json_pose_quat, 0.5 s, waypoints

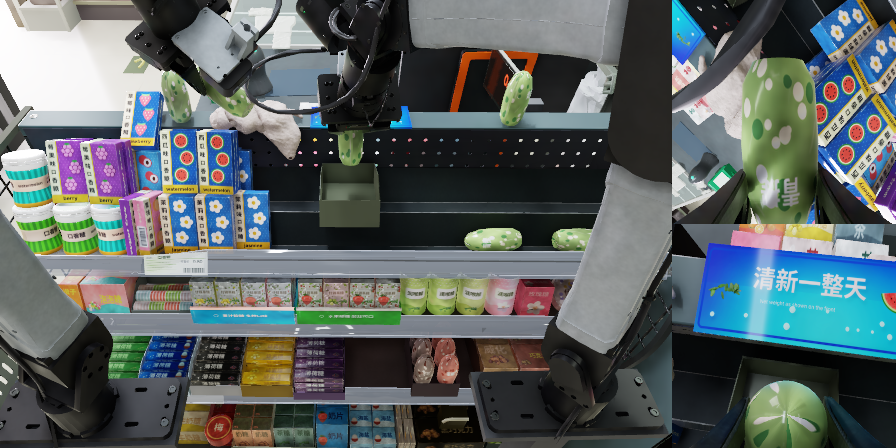R 339 -35 176, 53 8 -85, 11 -99 -3, 35. L 305 144 273, 34 -16 -92, -68 63 -37, 34. Camera -232 2 566, 69 -2 -72, -2 -100 1
{"right": {"position": [0.339, -0.035, 0.176], "rotation": [0.028, -0.960, -0.051, -0.275], "gripper": 0.035}, "left": {"position": [0.305, 0.144, 0.273], "rotation": [0.126, -0.401, 0.895, -0.148], "gripper": 0.034}}

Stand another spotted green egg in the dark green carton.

{"right": {"position": [0.358, -0.009, 0.143], "rotation": [0.035, -0.953, -0.038, -0.300], "gripper": 0.030}, "left": {"position": [0.305, 0.144, 0.274], "rotation": [0.121, -0.407, 0.893, -0.149], "gripper": 0.029}}
